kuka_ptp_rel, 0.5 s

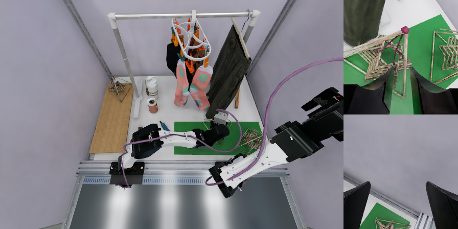R joints -64 42 81 -42 -2 0, 107 -504 462, 47 -88 -6, -88 -47 0, 86. L joints -77 122 88 6 -33 -34, 203 -246 132, 69 -60 -40, -53 -80 28, 25. Camera -122 17 865, 49 3 -87, 0 -100 -3

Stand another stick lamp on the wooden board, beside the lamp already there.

L: PTP_REL {A1 0.95, A2 3.13, A3 3.36, A4 0.01, A5 1.03, A6 0.60}
L: GRIP(23.8)
